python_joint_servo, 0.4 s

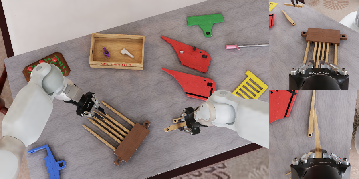R joints 77 39 -130 113 -125 16 35, 414 -214 190, 12 29 -95, -99 1 -13, 17. L joints -39 -70 94 -54 -52 -26 74, 525 43 161, -33 -47 -82, -74 67 -9, 15. Camera 164 15 1458, 32 -8 -95, -25 -97 0
right.servo_j([1.351, 0.682, -2.271, 1.973, -2.190, 0.283, 0.606])
right.gripper.move(0.017)
left.servo_j([-0.686, -1.217, 1.632, -0.949, -0.912, -0.460, 1.293])
left.gripper.move(0.015)

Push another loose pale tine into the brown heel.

right.servo_j([1.305, 0.576, -2.184, 1.977, -2.031, 0.252, 0.461])
right.gripper.move(0.000)
left.servo_j([-0.664, -1.031, 1.582, -1.030, -1.031, -0.455, 1.211])
left.gripper.move(0.024)
